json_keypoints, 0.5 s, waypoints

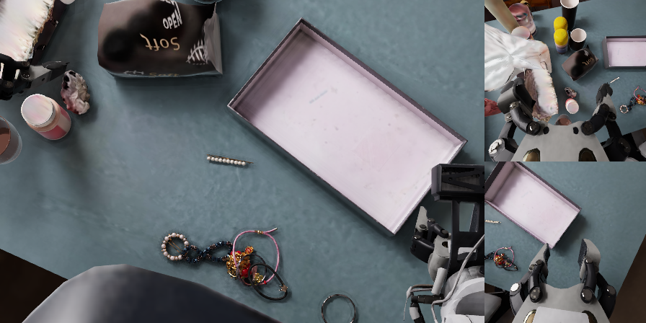R 364 -204 143, 59 20 -78, 37 -93 3, 57. L 352 343 218, 79 -22 -57, -26 -97 2, 120. Camera 197 -3 1033, 14 6 -99, 40 -92 0
{"right": {"points": [293.9, -228.0, 237.2, 350.1, -167.7, 141.9, 378.5, -239.4, 144.4]}, "left": {"points": [257.7, 369.7, 286.9, 334.0, 275.1, 219.5, 370.6, 410.4, 217.0]}}

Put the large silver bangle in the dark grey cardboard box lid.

{"right": {"points": [194.9, -170.7, 158.2, 186.1, -125.5, 41.0, 239.8, -179.5, 40.9]}}
